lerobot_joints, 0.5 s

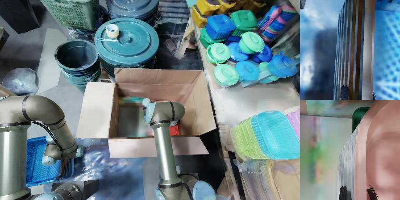R joints 95 -3 76 -166 -105 -175, 638 -208 186, 7 -25 -97, 0 -97 25, 24. L joints 95 -16 130 -189 -83 -5, 254 520 275, -28 10 -96, -16 98 15, 20. Camera 139 5 1574, 41 -14 -90, -5 -99 13
{"right_j1.pos": 95.0, "right_j2.pos": -2.6, "right_j3.pos": 75.6, "right_j4.pos": -165.9, "right_j5.pos": -104.6, "right_j6.pos": -175.2, "right_grip.pos": 27, "left_j1.pos": 95.2, "left_j2.pos": -15.9, "left_j3.pos": 130.2, "left_j4.pos": -189.4, "left_j5.pos": -83.2, "left_j6.pos": -5.3, "left_grip.pos": 23}

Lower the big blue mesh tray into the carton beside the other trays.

{"right_j1.pos": 95.6, "right_j2.pos": -7.5, "right_j3.pos": 85.2, "right_j4.pos": -177.2, "right_j5.pos": -105.0, "right_j6.pos": -175.2, "right_grip.pos": 0, "left_j1.pos": 95.2, "left_j2.pos": -15.9, "left_j3.pos": 130.2, "left_j4.pos": -189.4, "left_j5.pos": -83.2, "left_j6.pos": -5.3, "left_grip.pos": 0}
